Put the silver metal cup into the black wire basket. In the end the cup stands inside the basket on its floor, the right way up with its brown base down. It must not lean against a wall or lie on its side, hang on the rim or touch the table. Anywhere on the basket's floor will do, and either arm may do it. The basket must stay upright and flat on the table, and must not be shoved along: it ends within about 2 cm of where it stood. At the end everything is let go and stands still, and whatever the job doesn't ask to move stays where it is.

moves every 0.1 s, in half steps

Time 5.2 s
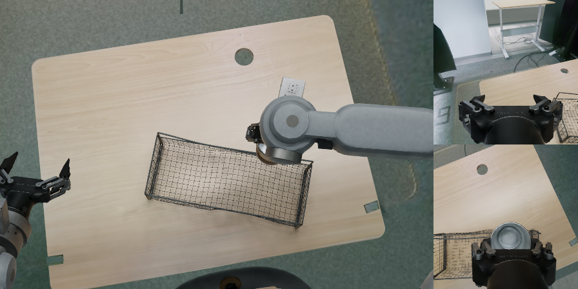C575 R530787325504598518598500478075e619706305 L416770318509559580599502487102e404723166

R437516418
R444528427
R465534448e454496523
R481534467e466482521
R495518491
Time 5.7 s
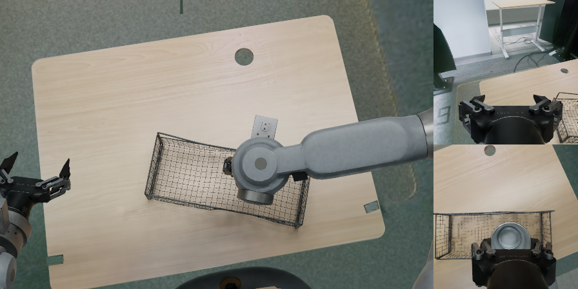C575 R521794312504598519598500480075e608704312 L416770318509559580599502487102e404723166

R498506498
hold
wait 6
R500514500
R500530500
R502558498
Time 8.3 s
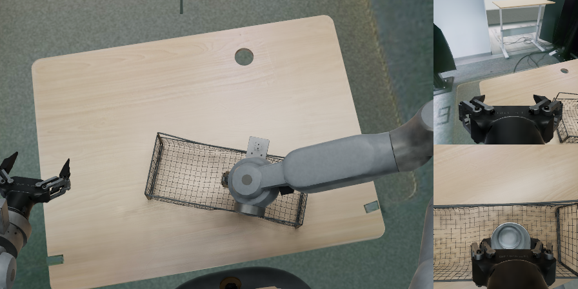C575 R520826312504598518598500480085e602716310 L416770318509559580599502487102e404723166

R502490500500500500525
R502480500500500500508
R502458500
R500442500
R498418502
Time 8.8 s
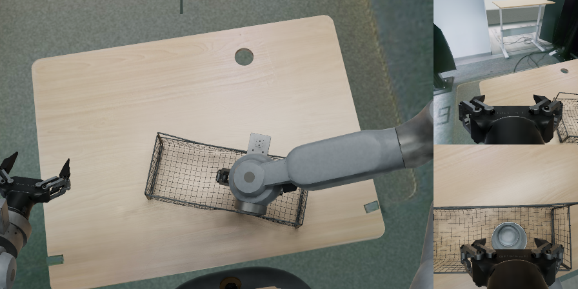C575 R521817312504598518598499480101e603712311 L416770318509559580599502487102e404723166

R498404502
R497408504
R497420504
R500440502
R500456502e503464509
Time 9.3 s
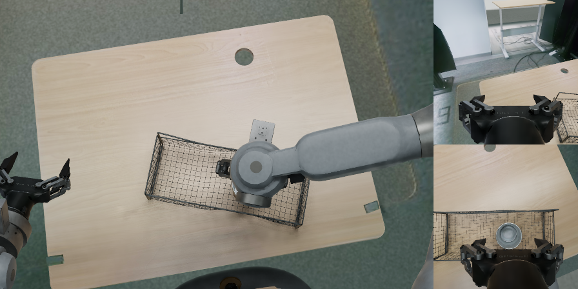C575 R520798312504598518598500480101e606703313 L416770318509559580599502487102e404723166

R502480500e499474506
R501492504
hold
hold
hold
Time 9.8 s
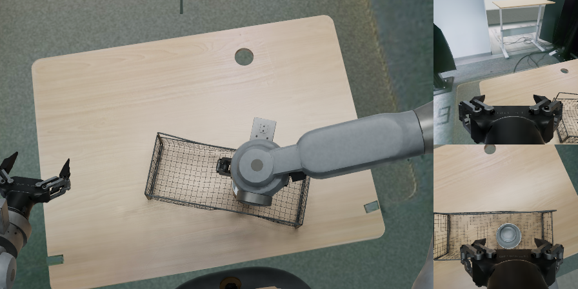C575 R520796312504598519598500480101e606700313 L416770318509559580599502487102e404723166

hold
hold
hold
hold
hold
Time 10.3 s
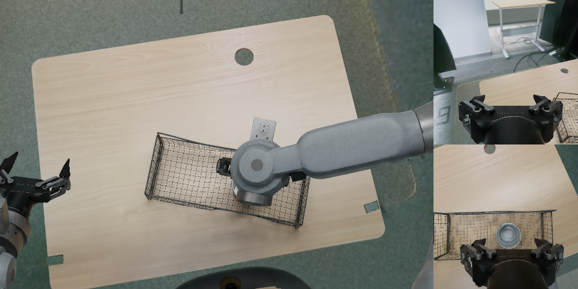C575 R521796312504598518598500480101e606700313 L416770318509559580599502487102e404723166

hold
hold
hold
hold
hold
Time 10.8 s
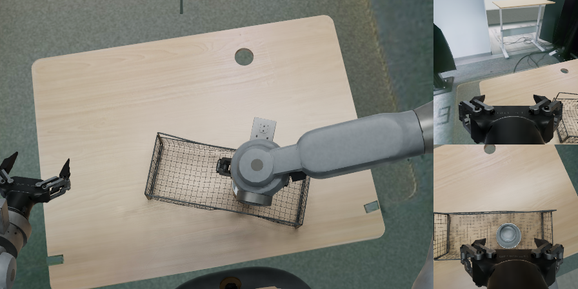C575 R521796312504598518598500480101e606700313 L416770318509559580599502487102e404723166

done
